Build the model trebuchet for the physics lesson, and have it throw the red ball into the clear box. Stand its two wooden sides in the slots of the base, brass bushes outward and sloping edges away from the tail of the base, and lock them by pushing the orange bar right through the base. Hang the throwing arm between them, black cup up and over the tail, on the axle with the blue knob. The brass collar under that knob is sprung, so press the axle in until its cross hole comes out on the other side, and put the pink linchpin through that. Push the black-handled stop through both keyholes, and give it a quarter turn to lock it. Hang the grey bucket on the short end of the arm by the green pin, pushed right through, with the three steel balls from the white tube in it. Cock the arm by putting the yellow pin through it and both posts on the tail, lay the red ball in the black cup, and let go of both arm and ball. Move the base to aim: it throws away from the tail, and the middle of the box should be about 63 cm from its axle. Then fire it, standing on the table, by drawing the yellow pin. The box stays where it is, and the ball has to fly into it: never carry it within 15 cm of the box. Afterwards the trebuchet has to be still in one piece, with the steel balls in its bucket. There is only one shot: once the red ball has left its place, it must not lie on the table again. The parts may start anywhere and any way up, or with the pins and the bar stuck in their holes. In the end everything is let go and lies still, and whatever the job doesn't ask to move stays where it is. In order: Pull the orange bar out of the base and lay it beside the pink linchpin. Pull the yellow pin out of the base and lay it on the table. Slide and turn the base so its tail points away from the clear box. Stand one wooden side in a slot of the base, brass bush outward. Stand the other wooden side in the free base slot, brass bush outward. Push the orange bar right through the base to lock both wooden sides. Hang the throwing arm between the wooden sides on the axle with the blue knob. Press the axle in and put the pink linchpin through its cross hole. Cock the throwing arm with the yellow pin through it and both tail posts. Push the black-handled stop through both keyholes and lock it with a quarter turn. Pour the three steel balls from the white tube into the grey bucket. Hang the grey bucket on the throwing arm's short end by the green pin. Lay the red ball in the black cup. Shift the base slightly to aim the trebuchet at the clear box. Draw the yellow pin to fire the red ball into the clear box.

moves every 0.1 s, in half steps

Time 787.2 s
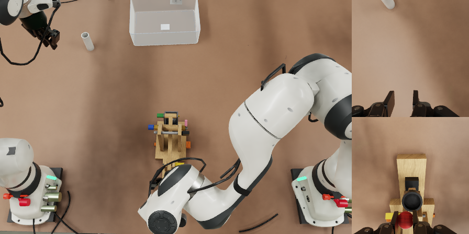C565 R495758310503588547400502503023e582636325 L389710418500600500591500458030e371620299

R487526501503502507490
R488526503505502506490
R488528503504502505490
R488524503504504505490
R488520503503504505490
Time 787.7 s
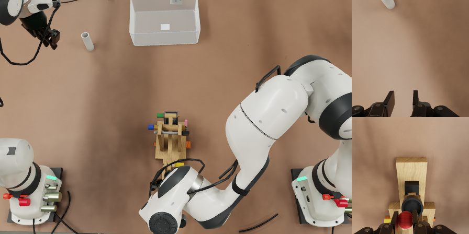C565 R495761310503588548400502503023e581637326 L389710418500600500591500458030e371620299

R486514504503504505490
R486510504503504507490
R486508504503502507490
R486506504503502507490
R490506502
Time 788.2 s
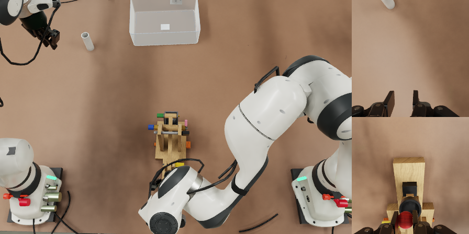C565 R494762310501588548400499504023e580638326 L389710418500600500591500458030e371620299

R494504501
R496502500
hold
hold
hold
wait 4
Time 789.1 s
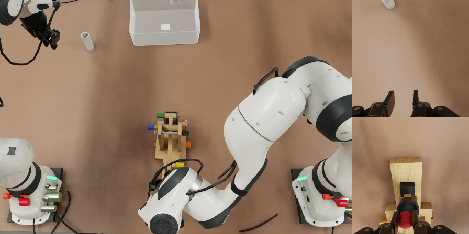C565 R493762310500587549400498504023e580638325 L389710418500600500591500458030e371620299

R501504502
R500508504
R499514507
R498516510
R498518510
R497518508
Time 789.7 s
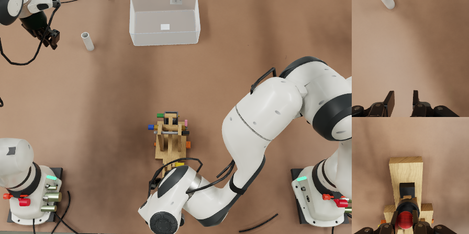C565 R493765312501587549400499504023e579639326 L389710418500600500591500458030e371620299

R496516506
R496514506500502500490
R497510504
R498506501
hold
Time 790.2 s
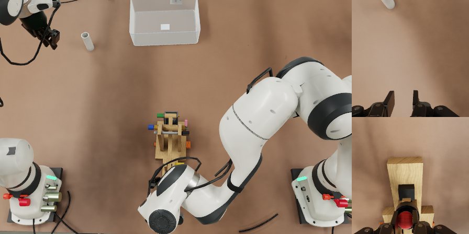C565 R493767313501587549400499504023e577640327 L389710418500600500591500458030e371620299

hold
hold
R500498500502500499514
R501498502502500499513
R501498502502500499513
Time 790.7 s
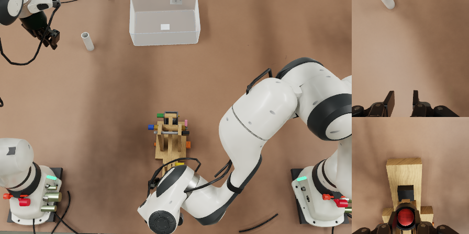C565 R492767313501587549400499504032e577641326 L389710418500600500591500458030e371620299

R502498504502500499506
hold
hold
hold
hold
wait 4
